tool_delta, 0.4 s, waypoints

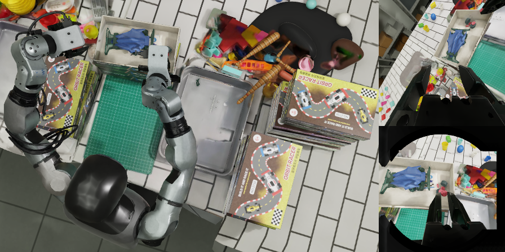R -69 1056 332, 9 67 73, 99 -2 -10, 12. L -278 980 373, 52 72 46, 27 37 -89, 55. Camera 1256, 0 99 14, 100 0 0

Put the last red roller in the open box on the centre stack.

R498493512500500503488 L500500500500500500501
